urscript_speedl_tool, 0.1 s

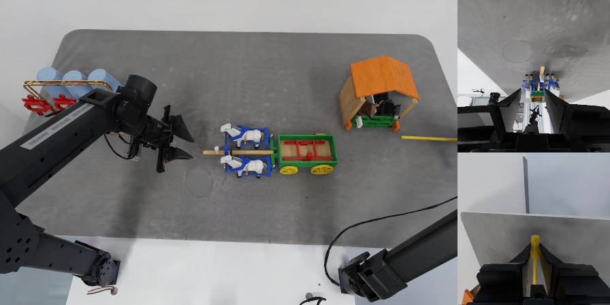R 676 667 349, 3 89 46, -6 46 -89, 14. L -111 588 291, 60 80 0, 1 0 100, 44. Camera 717, -2 90 43, 100 2 0

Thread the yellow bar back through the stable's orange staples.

speedl(in_tool([0.074, -0.062, 0.063, 0.40, -0.02, -0.02]), a=5) # right
rq_move(255) # right
speedl(in_tool([0.000, 0.000, 0.000, 0.00, 0.00, 0.00]), a=5) # left
rq_move(130) # left
